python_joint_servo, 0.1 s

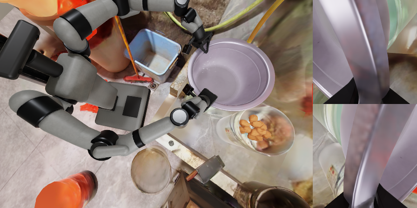R joints -64 17 -48 -70 -37 -17 -50, 637 27 529, 49 40 -77, 40 68 61, 17. L joints -59 57 -44 -72 -29 -36 -39, 601 306 531, 56 -27 -78, -54 60 -59, 15. Camera 465 -149 1063, -16 21 -97, 98 17 -12
right.servo_j([-1.110, 0.301, -0.842, -1.226, -0.645, -0.293, -0.878])
right.gripper.move(0.017)
left.servo_j([-1.036, 0.999, -0.770, -1.251, -0.511, -0.631, -0.682])
left.gripper.move(0.015)

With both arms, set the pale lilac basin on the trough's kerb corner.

right.servo_j([-1.114, 0.303, -0.842, -1.230, -0.647, -0.295, -0.872])
right.gripper.move(0.000)
left.servo_j([-1.037, 1.007, -0.773, -1.260, -0.516, -0.624, -0.674])
left.gripper.move(0.000)
